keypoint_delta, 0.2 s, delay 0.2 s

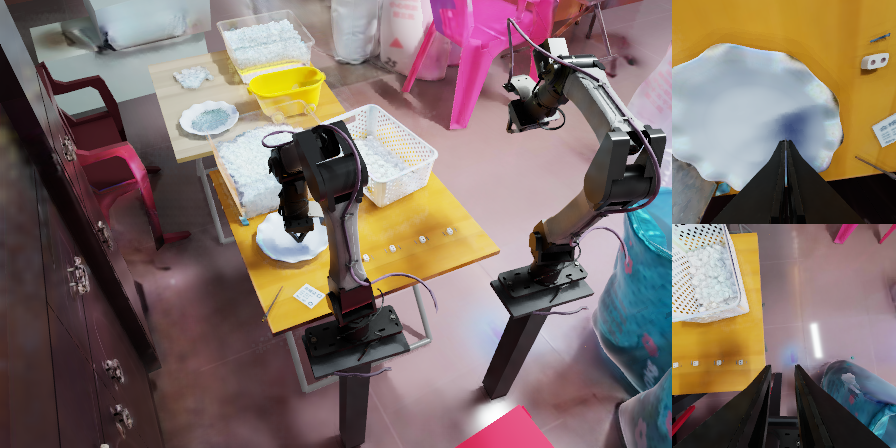R 419 732 1015, -17 87 45, 94 1 34, 23. L -97 949 866, 0 100 -2, 18 -2 -98, 1. Camera 991, 0 72 69, 100 1 0

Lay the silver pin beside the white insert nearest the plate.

R500500500504500501496500499 L507487494506501507498501495
